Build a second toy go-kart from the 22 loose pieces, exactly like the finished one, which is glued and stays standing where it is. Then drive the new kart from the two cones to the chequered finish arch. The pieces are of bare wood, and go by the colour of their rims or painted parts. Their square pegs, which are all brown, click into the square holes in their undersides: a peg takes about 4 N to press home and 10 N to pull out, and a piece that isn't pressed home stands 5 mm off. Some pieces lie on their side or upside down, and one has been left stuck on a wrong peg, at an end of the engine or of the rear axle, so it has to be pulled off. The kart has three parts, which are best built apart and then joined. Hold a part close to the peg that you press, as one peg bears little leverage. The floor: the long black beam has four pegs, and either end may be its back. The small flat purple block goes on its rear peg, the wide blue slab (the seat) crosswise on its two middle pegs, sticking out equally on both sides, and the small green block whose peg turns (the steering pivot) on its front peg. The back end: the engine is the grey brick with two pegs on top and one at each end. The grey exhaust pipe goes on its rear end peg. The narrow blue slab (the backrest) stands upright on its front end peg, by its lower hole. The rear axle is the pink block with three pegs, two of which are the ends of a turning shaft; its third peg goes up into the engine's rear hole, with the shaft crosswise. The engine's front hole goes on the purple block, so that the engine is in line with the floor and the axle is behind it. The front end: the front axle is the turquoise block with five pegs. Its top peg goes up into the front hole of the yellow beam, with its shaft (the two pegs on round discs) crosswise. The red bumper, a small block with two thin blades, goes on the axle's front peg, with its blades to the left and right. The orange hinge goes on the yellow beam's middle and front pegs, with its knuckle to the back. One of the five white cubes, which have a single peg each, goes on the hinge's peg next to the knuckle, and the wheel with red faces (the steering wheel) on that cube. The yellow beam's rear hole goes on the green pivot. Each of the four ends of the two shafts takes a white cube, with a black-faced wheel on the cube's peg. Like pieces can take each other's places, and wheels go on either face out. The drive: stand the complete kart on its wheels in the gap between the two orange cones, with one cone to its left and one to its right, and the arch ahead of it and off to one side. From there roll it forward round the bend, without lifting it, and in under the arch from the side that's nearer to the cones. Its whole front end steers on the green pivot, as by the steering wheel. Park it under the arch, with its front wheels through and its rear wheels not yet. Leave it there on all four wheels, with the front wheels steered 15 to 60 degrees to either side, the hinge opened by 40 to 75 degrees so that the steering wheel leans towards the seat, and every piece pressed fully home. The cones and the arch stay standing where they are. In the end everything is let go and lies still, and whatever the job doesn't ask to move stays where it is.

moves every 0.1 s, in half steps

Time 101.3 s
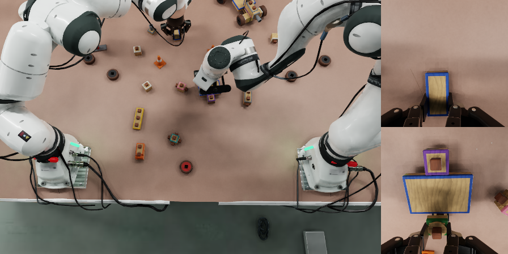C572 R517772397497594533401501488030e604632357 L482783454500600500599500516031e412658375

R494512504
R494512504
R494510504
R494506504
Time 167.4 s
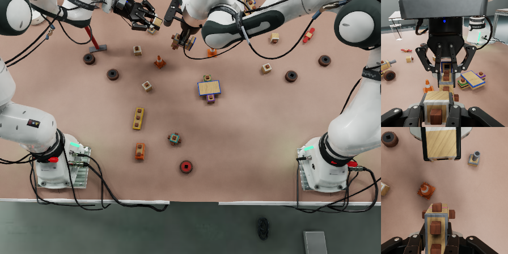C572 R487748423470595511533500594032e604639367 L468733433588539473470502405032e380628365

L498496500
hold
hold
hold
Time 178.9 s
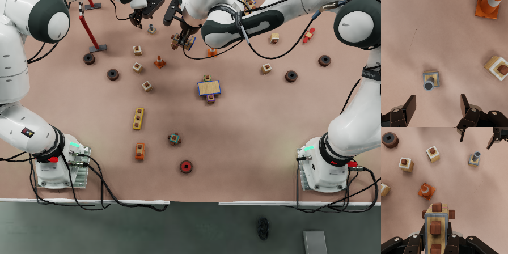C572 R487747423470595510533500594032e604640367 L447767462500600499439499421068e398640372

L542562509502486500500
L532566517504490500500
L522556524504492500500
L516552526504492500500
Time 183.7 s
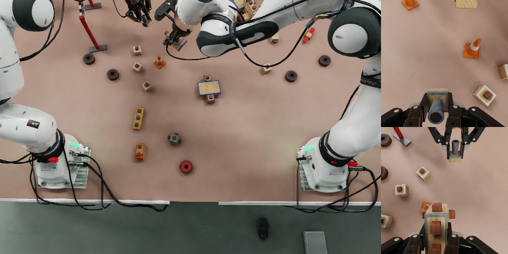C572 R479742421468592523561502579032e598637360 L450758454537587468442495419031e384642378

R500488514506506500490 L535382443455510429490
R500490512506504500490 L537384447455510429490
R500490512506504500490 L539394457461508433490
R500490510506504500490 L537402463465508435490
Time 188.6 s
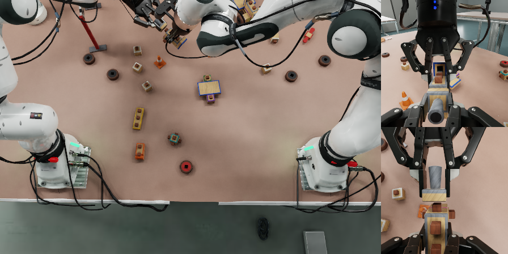C572 R479741423468591526563500578032e597636359 L471733430572537441436501423031e375643381

L502504500
L498502500
L498502500
L498504498
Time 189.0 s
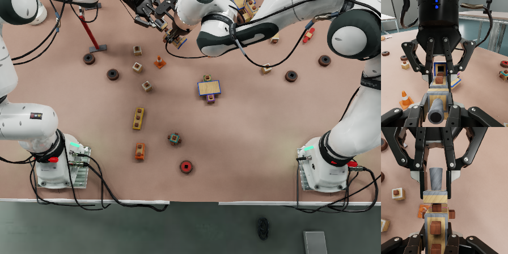C572 R479741423468591526563500578032e597636359 L471733430572538442437500422031e375642381

L498504498
hold
hold
L500502498
hold
L502502498
hold
hold
hold
L502502498
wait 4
L502500498
L504502498
L504502496
L506502496
L508502494
L508502494
L508502494
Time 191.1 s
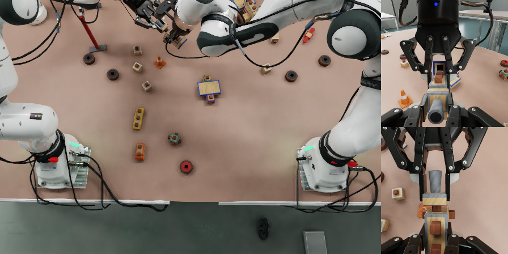C572 R479741423469591526563500578032e597636359 L472734430571539442437499422031e376642381

L506500494
L506500494
L506500494
L506500494
L506500496
R498496502 L506500496
R498496502 L500496502
R498496502 L494492506
R498496502 L488490512
R498496502 L482486516
R498496502 L480484518
L476484520
L478486518
L482488516
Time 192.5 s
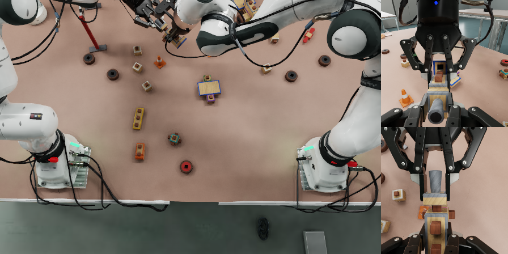C572 R479740423468591526563500578032e597636359 L471734430571539442437500422031e376642380

R504504496 L484490514
R504504496 L486490512
R504504496 L488492512
R504504496 L490492510
R504504496 L492494508
R504504496 L494494506
R504504496 L494496506
R504504498 L494496506
L494496508
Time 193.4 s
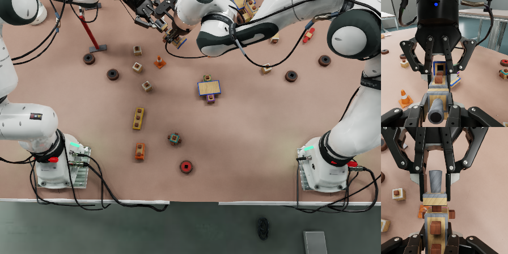C572 R479741423468591526563500578032e597636359 L472734430571539442437500422031e376642380

L492496508
L492496508
L492496508
L492496508
L494496508
L494498508
L496498506
L498498506
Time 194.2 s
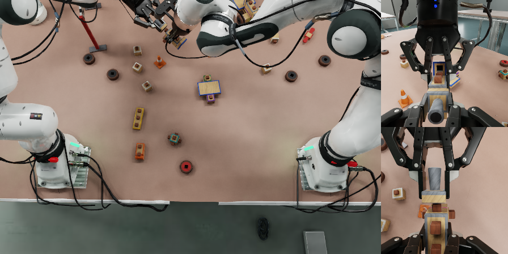C572 R479741423468591526563500578032e597636359 L471733430571539442437499422031e376642380

L502500504
L504502504
L506502502
L506502502
L506502502
L506502502
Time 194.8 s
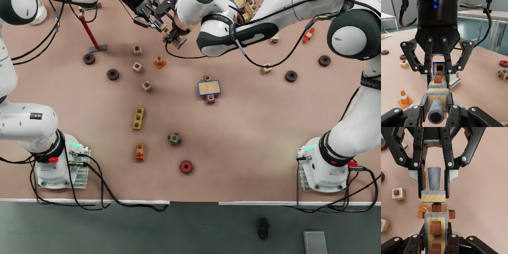C572 R479741423468591526563500578032e597636359 L471733430571538442437500422031e375642380

L506502502
L504502502
L502502500
hold
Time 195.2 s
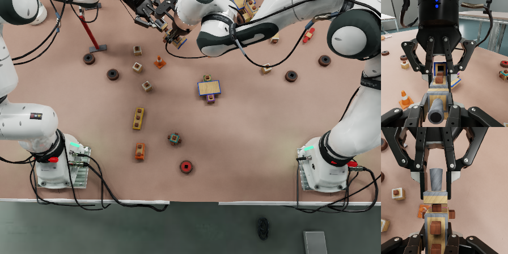C572 R479741423468591526563500578032e597636359 L471734430572538441437500423031e376643381

L502500498
L502500498
hold
L502502498
hold
L502502498
L502502496
L502504496
L502504496
L502504496
L502504496
L504506494
L506506494
L506506494
L504506494
L504506496
L504506496
L504506496
R498496500 L502504494
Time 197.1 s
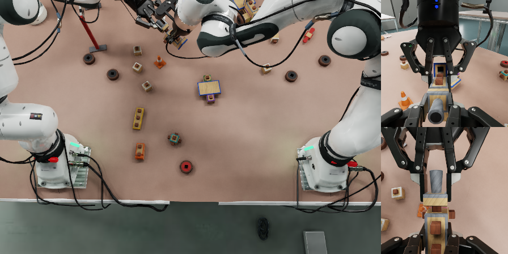C572 R480741423469591526563500578032e597636359 L472734430571538441436500423031e376643381

R496496500 L502504496
R496494502 L502502496
R496494502 L502500496
R496494502 L502500496
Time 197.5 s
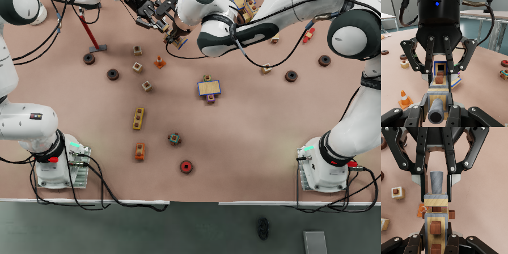C572 R480741423469591526563500578032e597636359 L473734429571538441437500423031e376643381

R496496502 L500498496
L486494508
L474488518
L460490527
L453492533
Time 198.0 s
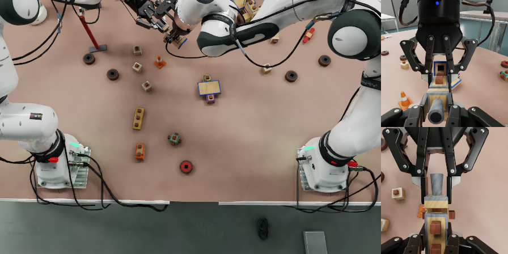C572 R480740423468591526563500578032e598636359 L472734430572538442437500422031e376643381

L453494533
L453502531
R500506496 L458504525
R502508496 L466506521
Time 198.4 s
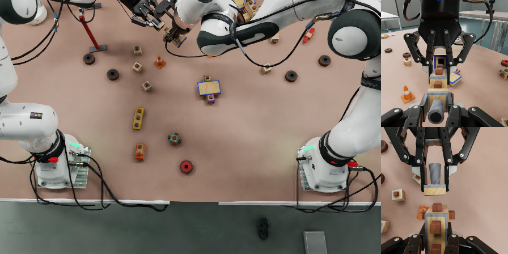C572 R479739424468591527563500578032e598636359 L468735433573538443439499421031e374643381

R502508496 L470506521500506498490
R502508496 L472506519500506496490
R502508496 L470506521500506496490
R502508496 L470508523502508498490
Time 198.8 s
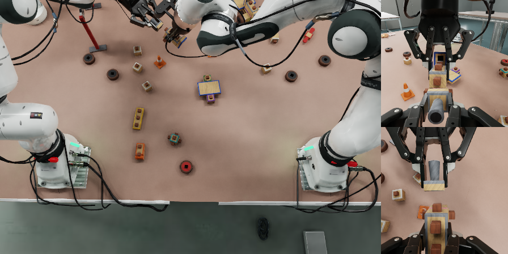C572 R479740423468591526563500578032e598636359 L466736433573537443439499421031e374644382

R500508496 L470506523502508498490
R500506498 L476502518502506498490
L478500516502506498490
L480498514502506498490
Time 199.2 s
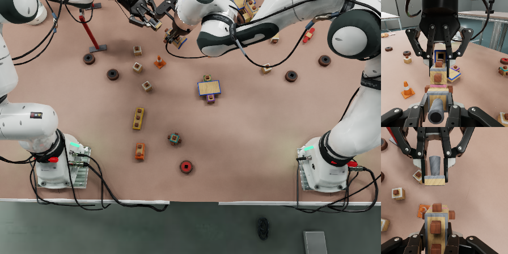C572 R480741423469591526563500578032e598636359 L465737434573537443439499421031e373645383

L482496514502506498490
L482496514502506498490
L482496512502506498490
L484498512
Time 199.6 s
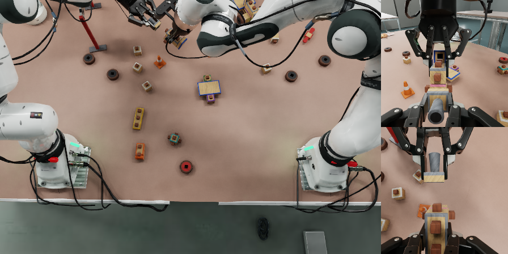C572 R480741423469591526563500578032e597636359 L464737435572537442438499422031e373645383

L488500510
L496502506
hold
L502500498
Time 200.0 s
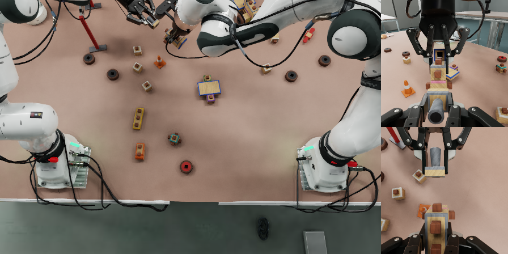C572 R480741423469591526563500578032e597636359 L463737436572537441437500422031e373647384

L502498496
L502498496
L502498496
L502498496
L502498496
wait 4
L506488496
L514478492498498500490
L522468488498498498490
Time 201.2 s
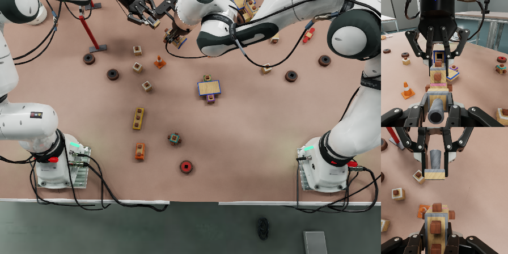C572 R479741423468591526563500578032e597636359 L464736436572537441436501423031e373646384

L526462486
L528474481496496498490
L528486477494494500490
L526496478494494500490
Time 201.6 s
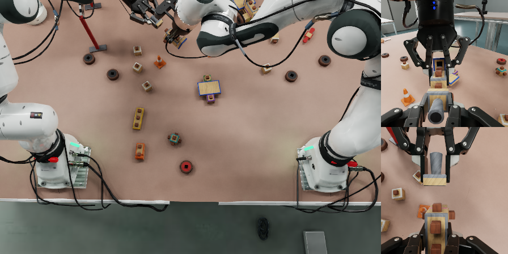C572 R479741423468591526563500578032e597636359 L467733433571536440435502424031e374645383

L524502482494492500490
L522502488494492500490
L518500492496490500490
L514498496496490500490
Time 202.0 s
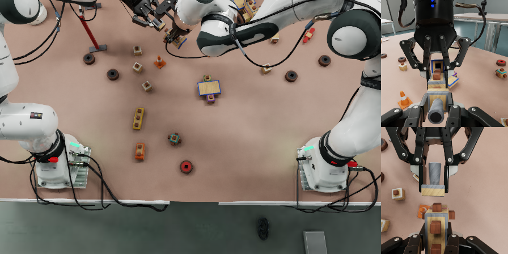C572 R479741423468591526563500578032e597636359 L469734431571536439434501425031e375645383

L512496498496490500490
L510496498496492500490
L510494500498492500490
L510494500498492500490
L512496500498492500490
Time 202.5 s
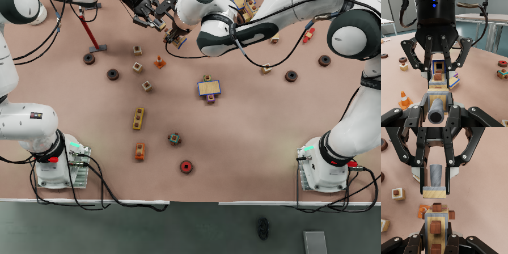C572 R479741423468591526563500578032e597636359 L470734431572535440435501424031e375645383

L508496496498494500490
L506498496
L504498498
L504498500
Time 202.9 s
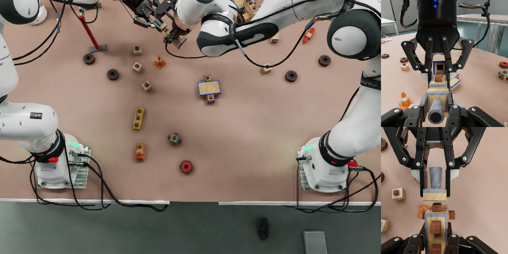C572 R479741423468591526563500578032e597636359 L471734431572535440436501423031e375644382

L504498500
L504498500
L504500498
L504500498
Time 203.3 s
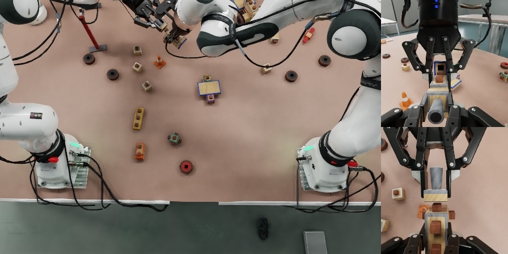C572 R479741423468591526563500578032e597636359 L471734431573535441437501422031e375644382

hold
hold
L502500498
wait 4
L502502500
hold
L502502498
hold
L502500498
